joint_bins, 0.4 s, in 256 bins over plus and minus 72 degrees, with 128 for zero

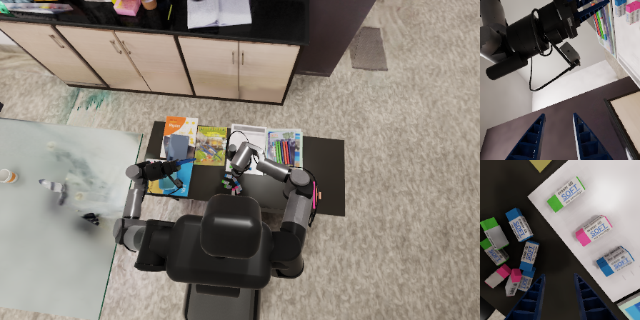R joints -71 -32 68 -85 -69 83 -75, 360 -38 72, -3 3 -100, 80 -60 -4, 31. L joints -4 41 4 -79 136 77 -56, 368 208 219, 37 -93 1, 36 13 -92, 29. Camera 63 -47 1266, 30 2 -95, 10 -100 1

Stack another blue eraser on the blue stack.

132 131 126 120 133 131 169 73 128 128 128 128 128 128 128 75
